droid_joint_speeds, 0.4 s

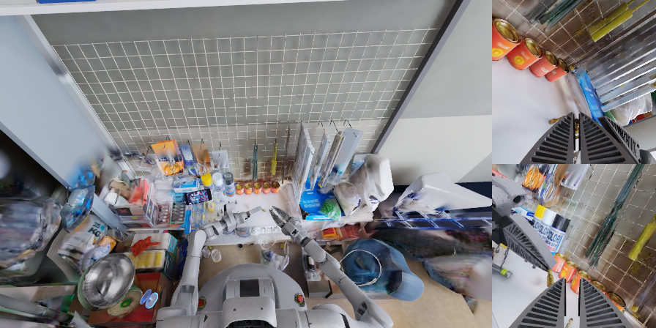R joints -59 -54 -24 -98 18 21 3, 581 -153 119, 82 57 -10, 55 -71 44, 19. L joints 39 9 6 -91 -59 57 -12, 600 -75 110, 51 -82 -28, -33 -48 82, 6. Camera -51 -10 1281, 65 0 -76, -4 -100 -3

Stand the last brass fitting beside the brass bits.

[-0.47, -0.03, 0.66, -0.82, 1.16, -1.10, -0.58, 0.83, 0.09, 0.03, 0.61, -0.63, 0.71, -0.20, 0.61, 1.00]
